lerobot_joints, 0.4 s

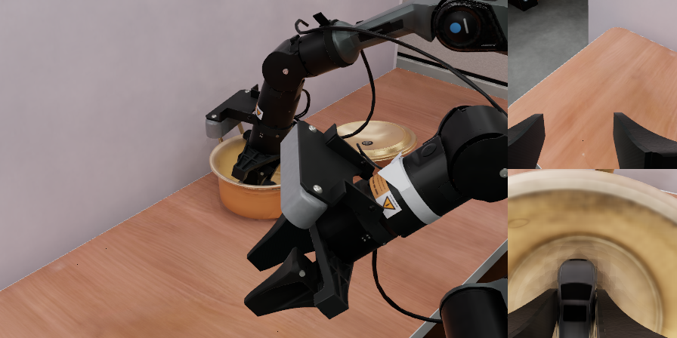R joints 16 124 -90 -1 45 5, 458 -22 23, 25 6 -97, 23 -97 0, 29. L joints 37 31 -28 1 41 -2, 155 292 201, 59 52 -62, 66 -75 0, 55. Camera -174 643 615, 59 -61 -53, -73 -68 -2
{"right_j1.pos": 15.6, "right_j2.pos": 124.2, "right_j3.pos": -89.7, "right_j4.pos": -1.4, "right_j5.pos": 44.6, "right_j6.pos": 5.2, "right_grip.pos": 29, "left_j1.pos": 36.9, "left_j2.pos": 31.1, "left_j3.pos": -28.2, "left_j4.pos": 1.3, "left_j5.pos": 41.0, "left_j6.pos": -2.1, "left_grip.pos": 55}

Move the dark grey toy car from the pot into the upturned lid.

{"right_j1.pos": 15.6, "right_j2.pos": 122.0, "right_j3.pos": -92.4, "right_j4.pos": -1.4, "right_j5.pos": 49.6, "right_j6.pos": 5.8, "right_grip.pos": 0, "left_j1.pos": 36.9, "left_j2.pos": 31.1, "left_j3.pos": -28.2, "left_j4.pos": 1.3, "left_j5.pos": 41.0, "left_j6.pos": -2.1, "left_grip.pos": 55}
